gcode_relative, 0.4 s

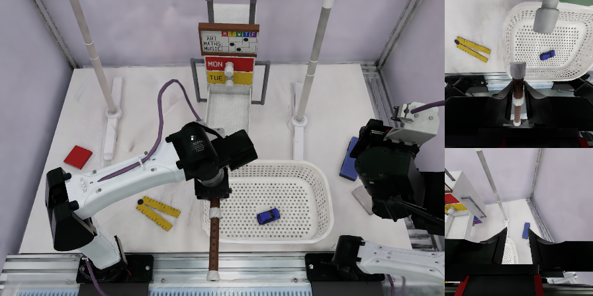R 183 -296 392, 96 -23 -13, -24 -97 -1, 48. L 138 32 201, 30 -5 -95, 2 -100 6, 23. Camera -175 0 944, 51 2 -86, 0 -100 -2

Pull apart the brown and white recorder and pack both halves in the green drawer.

T1 G91 G1 X-2.6 Y48.0 Z-21.6 A-1.3 B3.1 C8.8 S48.0
T2 G91 G1 X10.9 Y14.6 Z-0.1 A-0.3 B0.1 C6.4 S0.0
